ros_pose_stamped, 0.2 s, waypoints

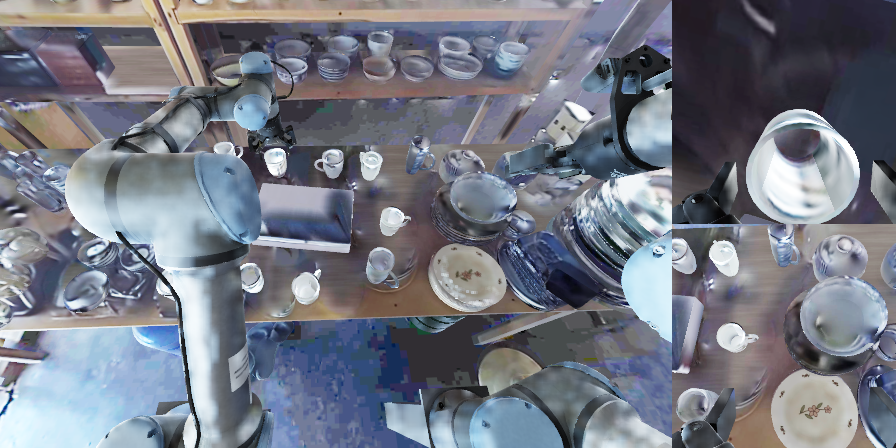R 375 -354 421, 48 2 -88, -1 -100 -2, 87. L 771 155 82, 0 0 -100, 23 -97 0, 88. Camera 69 -3 763, 53 -4 -85, -4 -100 2
right_pose: {position: {x: 0.3750, y: -0.3544, z: 0.4205}, orientation: {x: -0.968, y: 0.005, z: -0.250, w: 0.011}}
right_gripper: {position: 0.0872}
left_pose: {position: {x: 0.7715, y: 0.1551, z: 0.0820}, orientation: {x: -0.993, y: -0.116, z: -0.002, w: 0.001}}
left_gripper: {position: 0.0876}

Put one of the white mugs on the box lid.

left_pose: {position: {x: 0.7716, y: 0.1561, z: 0.0724}, orientation: {x: -0.993, y: -0.117, z: -0.001, w: 0.002}}
left_gripper: {position: 0.0836}
